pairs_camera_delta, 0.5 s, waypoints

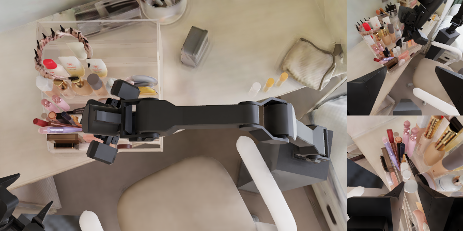R -170 11 1034, -52 -5 85, 34 -93 15, 21. L -288 155 876, 47 -45 76, 79 59 -14, 86. Camera 1179, 0 -23 -97

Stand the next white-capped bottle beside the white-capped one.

R: position x=+3 y=-6 z=-30 rotation rx=+0.1 ry=+0.0 rz=+0.2 grip=-4 | L: position x=+1 y=-1 z=+3 rotation rx=-1.2 ry=-0.7 rz=+0.4
